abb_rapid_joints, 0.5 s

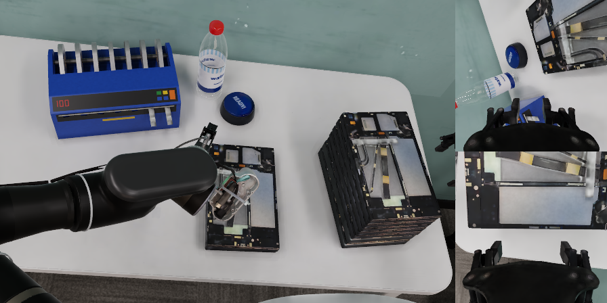R joints 123 69 -128 -89 23 10 76, 418 -366 200, 4 21 -98, 100 5 6, 70. L joints -81 49 107 -114 20 37 -29, 492 108 153, 69 -24 -68, -60 34 -73, 29. Camera -4 206 932, 52 -15 -84, -7 -99 13
T_ROB_R: MoveAbsJ [123.3,69.3,-128.1,-89.2,23.0,10.3,75.9], vmax, fine, tool0;
T_ROB_R: g_MoveTo 69.6;
T_ROB_L: MoveAbsJ [-81.4,49.0,107.0,-114.4,19.7,37.3,-29.3], vmax, fine, tool0;
T_ROB_L: g_MoveTo 29.4;

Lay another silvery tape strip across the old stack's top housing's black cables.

T_ROB_R: MoveAbsJ [123.3,69.3,-128.0,-89.2,23.0,10.3,75.9], vmax, fine, tool0;
T_ROB_L: MoveAbsJ [-58.2,45.9,95.4,-104.5,16.7,60.6,-9.1], vmax, fine, tool0;
T_ROB_L: g_MoveTo 30.0;
